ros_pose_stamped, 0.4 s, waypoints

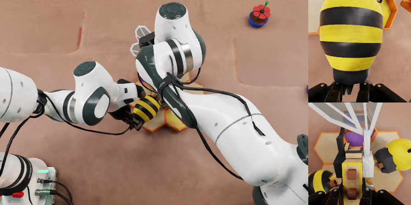R 339 -11 192, -1 3 -100, 51 -86 -3, 32. L 170 104 104, -23 -35 -91, -52 -75 42, 26. Camera -89 19 1042, 36 1 -93, 0 -100 -2
right_pose: {position: {x: 0.3388, y: -0.0111, z: 0.1923}, orientation: {x: -0.964, y: -0.267, z: 0.003, w: 0.014}}
right_gripper: {position: 0.0320}
left_pose: {position: {x: 0.1699, y: 0.1041, z: 0.1045}, orientation: {x: 0.932, y: -0.290, z: -0.061, w: 0.207}}
left_gripper: {position: 0.0256}

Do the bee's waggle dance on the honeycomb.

right_pose: {position: {x: 0.3377, y: -0.0121, z: 0.1833}, orientation: {x: -0.965, y: -0.263, z: 0.007, w: 0.008}}
right_gripper: {position: 0.0000}
left_pose: {position: {x: 0.1545, y: 0.0841, z: 0.1106}, orientation: {x: 0.946, y: -0.240, z: -0.054, w: 0.211}}
left_gripper: {position: 0.0262}
